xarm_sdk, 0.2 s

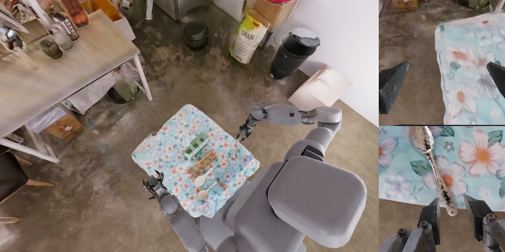R 256 -383 64, -4 39 -92, 98 18 4, 31. L 535 228 151, 80 -9 -59, -14 -99 -4, 88. Camera 216 200 1392, 26 -29 -92, -74 -67 0
right.set_servo_cartesian([255.6, -382.8, 64.4, 177.7, -22.8, 101.6])
right.set_gripper_position(301)
left.set_servo_cartesian([535.4, 228.3, 151.0, -176.1, -53.8, -11.1])
left.set_gripper_position(850)

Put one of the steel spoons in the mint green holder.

right.set_servo_cartesian([255.8, -383.4, 57.6, 178.5, -20.9, 107.7])
right.set_gripper_position(295)
